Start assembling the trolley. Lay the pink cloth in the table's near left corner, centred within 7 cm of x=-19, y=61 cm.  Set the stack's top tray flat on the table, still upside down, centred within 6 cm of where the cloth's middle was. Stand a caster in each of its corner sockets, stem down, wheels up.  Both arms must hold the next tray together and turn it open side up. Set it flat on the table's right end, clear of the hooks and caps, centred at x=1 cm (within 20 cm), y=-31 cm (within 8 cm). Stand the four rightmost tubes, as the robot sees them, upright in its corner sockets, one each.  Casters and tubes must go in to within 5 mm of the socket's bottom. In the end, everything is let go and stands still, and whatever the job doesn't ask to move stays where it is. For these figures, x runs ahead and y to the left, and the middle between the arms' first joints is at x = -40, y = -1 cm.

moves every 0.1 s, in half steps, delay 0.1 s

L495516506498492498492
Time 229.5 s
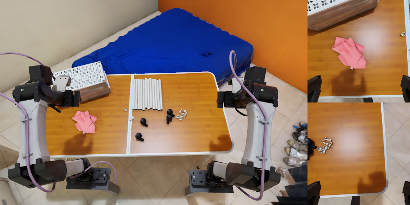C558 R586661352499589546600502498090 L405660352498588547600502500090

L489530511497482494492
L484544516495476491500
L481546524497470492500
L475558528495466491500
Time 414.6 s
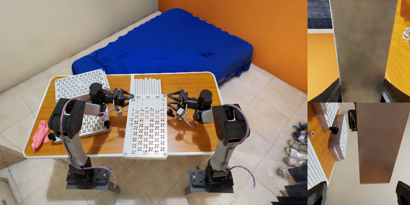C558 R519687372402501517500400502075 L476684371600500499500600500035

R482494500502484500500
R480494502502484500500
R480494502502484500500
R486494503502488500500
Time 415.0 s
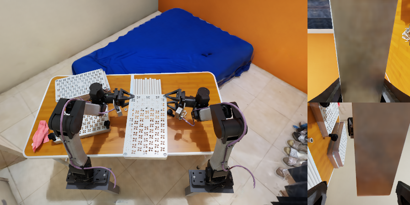C558 R516686372400500510500400501075 L476684371600500499500600500035

R485494505502488500500
R485494505500488500500
R487496505500490500500
R494496503500494500500
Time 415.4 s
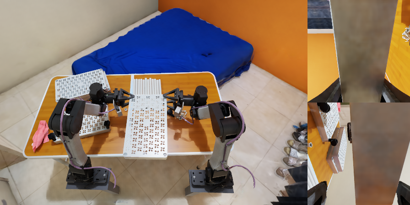C558 R513686372400500504500400500075 L476684371600500499500600500035

R498496504
R499496506
R499496506
R499496506
R499496506
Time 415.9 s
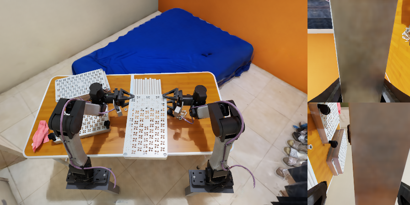C558 R513686372400500503500400501075 L476684371600500499500600500035

R500498504
hold
hold
hold
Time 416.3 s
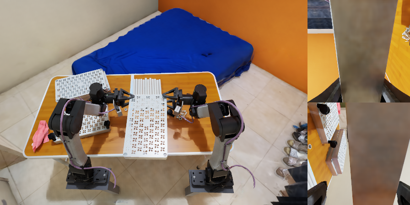C558 R513686372400500502500400500075 L476684371600500499500600500035

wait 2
R500500500500500500460
R500500500500500500460
R500500500500500500460
R502504498498500500464
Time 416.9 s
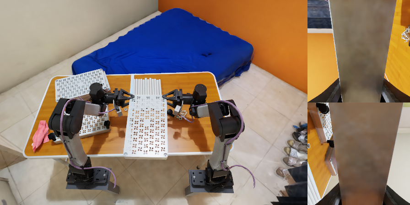C558 R513685372400500502500400499036 L476685371600500499500600499035

R502506498498500500466
R502506498498500500466
R500504498498500500466
R500504498
R502504498
R500504498
R500504498
R500506498
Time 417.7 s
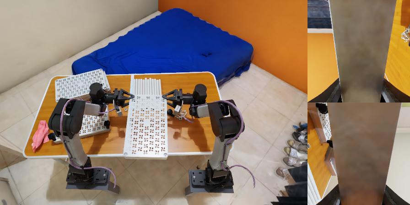C558 R513685373400500502500400500035 L476685371600500499500600499035

R500506498
R500506498
R500506498
R500506498
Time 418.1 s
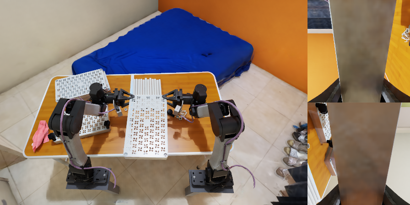C558 R513685372400500502500400499035 L476685371600500499500600500035

R500506498
R500506498
R500506500482500498490 L500500500486498501490
R500504500466498499490 L500500500468498501490
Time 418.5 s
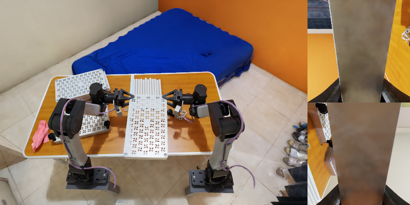C558 R513685372400500502500400499035 L476685371600500499500600500035

R500504500450498499490 L500500500454498501490
R500504500442498500490 L500500502444498500490
R500502500438498500490 L500498502440498500490
R500502500436498499490 L500498502438498500490
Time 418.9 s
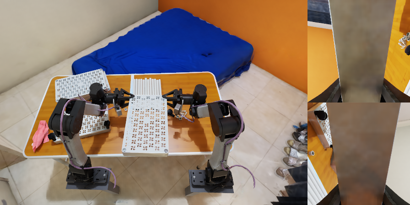C558 R513685372400500502500401515035 L476685371600500499500599485035

R500502500436498499490 L500498502440498500490
R500502500438498500490 L500498502439498502490
R500502500438498500490 L500500502439498502490
R500500500436498499490 L500500502438498502490
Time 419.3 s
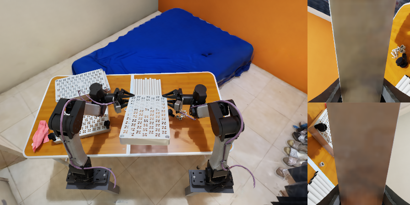C558 R513686372400500501501411545035 L476685371600500499500589455035

R500498500436498499490 L500498502438498502490
R500498500436498499490 L500498502436498501490
R500498500434498501490 L500498502436498501490
R500498500434498501490 L500498502436498501490
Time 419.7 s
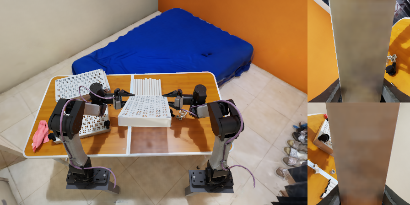C558 R513686373400500501501427568035 L476685372600500499499573432035

R502496500436498501490 L500498502438498502490
R502492500440498500490 L500496500440498500490
R502490500440498500490 L500494500442498500490
R500490500442498500490 L500492500444498500490
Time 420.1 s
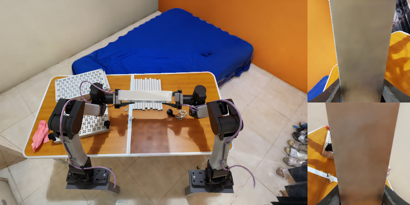C558 R513688372400500501501452588035 L476686372600500500499548412035

R500490502442498500490 L500492500444498500490
R502488502441498502490 L500492500444498500490
R502488502441498502490 L500492500444498500490
R502488502443500502490 L500492500446498500490
